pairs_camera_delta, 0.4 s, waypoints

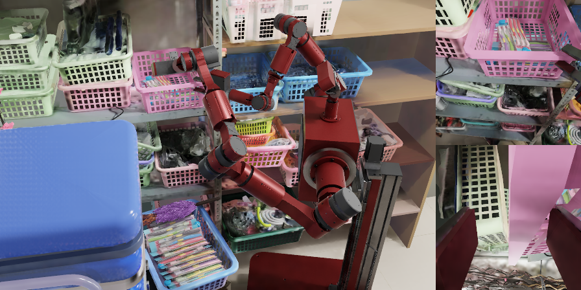R -85 -250 1935, -84 -31 45, 0 82 57, 42. L -163 -270 1670, -24 -8 97, 96 -17 23, 90. Camera 2012, 0 -83 -56

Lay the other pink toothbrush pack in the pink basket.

R: position x=+19 y=+12 z=-18 rotation rx=+0.0 ry=+0.0 rz=-0.1 grip=+1 | L: position x=+0 y=+0 z=+0 grip=+1
